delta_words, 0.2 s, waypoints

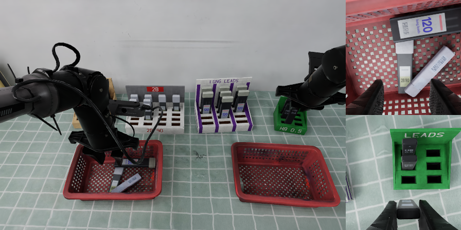R 312 422 425, 10 90 43, 98 0 -22, 17. L -151 460 295, -1 100 0, 99 1 -13, 36. Camera 553, -1 73 68, 100 2 0

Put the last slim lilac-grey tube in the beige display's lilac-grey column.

R right 5 down 3 away 3 cw 1 tipright 1 close 17 L left 2 ccw 1 open 1
